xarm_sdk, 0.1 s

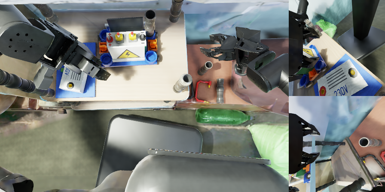R 526 -196 -16, 46 69 -56, -83 56 1, 62. L 347 205 119, -10 -53 -84, 67 59 -46, 71. Camera 168 55 730, 16 1 -99, 5 -100 0
right.set_servo_cartesian([526.3, -196.1, -16.3, 178.8, 55.7, -125.2])
right.set_gripper_position(504)
left.set_servo_cartesian([346.6, 205.1, 118.8, -151.5, 17.3, 140.3])
left.set_gripper_position(576)

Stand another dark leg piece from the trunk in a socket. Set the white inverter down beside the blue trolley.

right.set_servo_cartesian([509.5, -230.1, -65.4, 178.6, 51.7, -127.4])
right.set_gripper_position(502)
left.set_servo_cartesian([358.6, 224.3, 107.4, -154.8, 11.0, 145.7])
left.set_gripper_position(812)
